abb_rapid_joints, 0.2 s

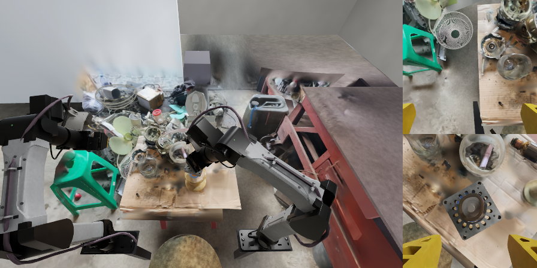R joints 53 85 94 -70 8 10, 228 -48 270, 39 31 -87, 65 -76 2, 55. L joints 13 76 98 -85 7 12, 271 349 311, 48 -2 -88, -3 -100 1, 92. Camera -113 -47 829, 63 -2 -78, -1 -100 1
T_ROB_R: MoveAbsJ [52.6,85.2,94.5,-70.4,7.9,10.1], vmax, fine, tool0;
T_ROB_R: g_MoveTo 55.1;
T_ROB_L: MoveAbsJ [12.6,76.3,98.5,-84.6,7.3,12.2], vmax, fine, tool0;
T_ROB_L: g_MoveTo 91.6;

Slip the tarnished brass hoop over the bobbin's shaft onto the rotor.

T_ROB_R: MoveAbsJ [53.5,86.6,102.2,-76.5,8.6,11.3], vmax, fine, tool0;
T_ROB_R: g_MoveTo 55.9;
T_ROB_L: g_MoveTo 92.5;
